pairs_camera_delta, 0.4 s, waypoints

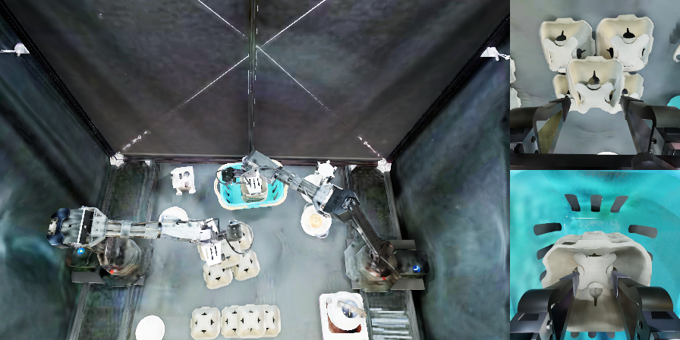R -6 61 1255, 0 45 89, 13 88 -45, 38. L -124 275 1115, 26 42 87, -24 -84 48, 60. Camera 1254, 2 -44 -90

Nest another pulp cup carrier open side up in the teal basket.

R: position x=+0 y=+8 z=+14 rotation rx=+0.0 ry=+0.0 rz=+0.0 grip=-4 | L: position x=+17 y=+11 z=+27 rotation rx=-0.8 ry=-14.9 rz=+5.1 grip=+1
